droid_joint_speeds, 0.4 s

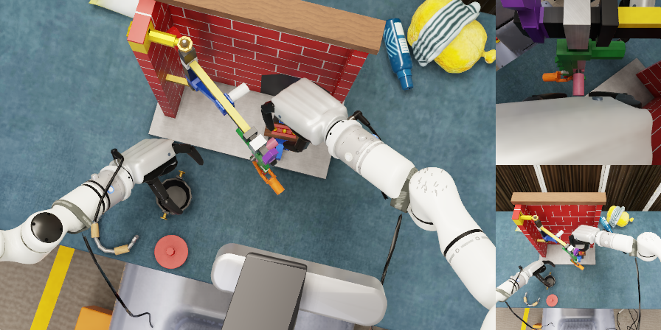R joints 75 -56 24 -82 27 -17 -82, 444 -15 279, -38 31 -87, 62 78 1, 27, tips -13 75 128, -11 125 134, -17 90 80, -35 89 75, -54 94 72. L joints -36 -58 -31 -120 8 26 33, 344 125 179, -26 -85 -45, 94 -11 -32, 95, tips 19 40 130, 21 151 138, 24 86 78, 40 87 71, 58 93 65. Camera 195 -17 1360, 17 4 -98, 21 -98 0

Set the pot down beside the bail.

[0.00, 0.00, 0.00, 0.00, 0.00, 0.00, 0.00, 0.66, 0.000, 0.000, 0.000, 0.000, 0.000, 0.000, 0.000, 0.000, 0.000, 0.000, 0.000, 0.000, 0.000, 0.000, 0.000, 0.10, -0.27, 0.21, 0.16, 0.96, 0.15, 0.70, 0.01, 0.000, 0.000, 0.000, 0.000, 0.000, 0.000, 0.000, 0.000, 0.000, 0.000, 0.000, 0.000, 0.000, 0.000, 0.000]
